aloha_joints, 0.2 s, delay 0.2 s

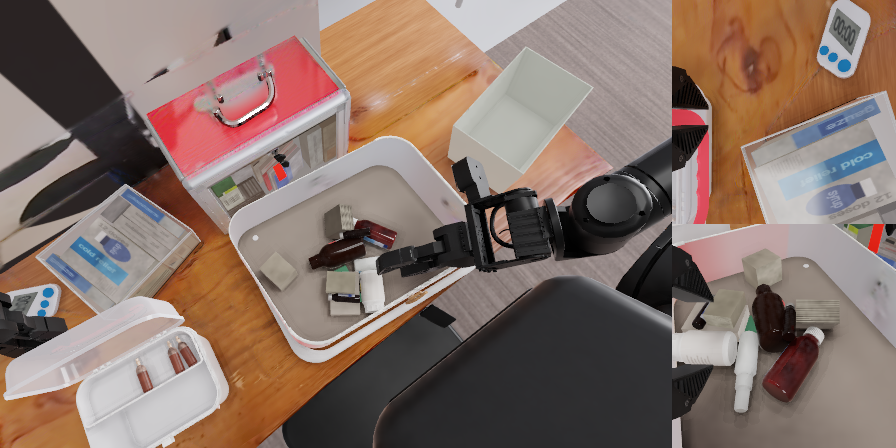R joints 34 -99 20 -157 -136 -24 -21, 235 -125 133, 32 55 -77, -38 -67 -64, 60. L joints 70 124 66 -65 138 85 35, 451 392 188, -7 0 -100, -10 -99 1, 15. Camera 164 53 821, 27 -20 -94, -59 -81 0
[1.229, 2.168, 1.158, -1.135, 2.411, 1.488, 0.618, 0.14, 0.587, -1.721, 0.352, -2.745, -2.375, -0.423, -0.367, 0.56]

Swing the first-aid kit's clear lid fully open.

[1.174, 2.219, 1.039, -1.109, 2.387, 1.461, 0.517, 0.32, 0.585, -1.726, 0.358, -2.749, -2.379, -0.423, -0.363, 0.56]
